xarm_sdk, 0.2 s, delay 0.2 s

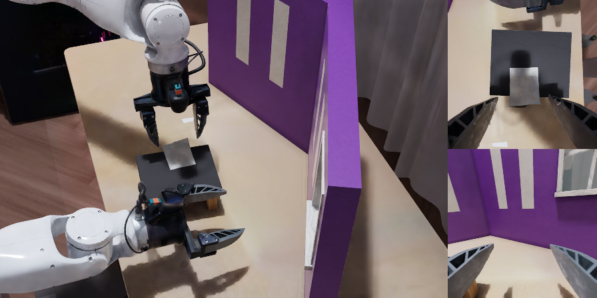R 474 -167 89, 99 6 -10, 5 -100 -7, 86. L 441 44 109, -1 -18 -98, -100 4 0, 76. Camera 196 -908 1033, 24 67 -70, 94 -34 1
right.set_servo_cartesian([473.7, -167.3, 89.5, -144.8, -82.7, -32.2])
right.set_gripper_position(850)
left.set_servo_cartesian([441.3, 44.4, 108.8, -179.9, -10.3, -92.5])
left.set_gripper_position(746)

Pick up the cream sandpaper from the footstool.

left.set_servo_cartesian([441.3, 46.4, 103.6, -179.9, -10.2, -92.4])
left.set_gripper_position(733)
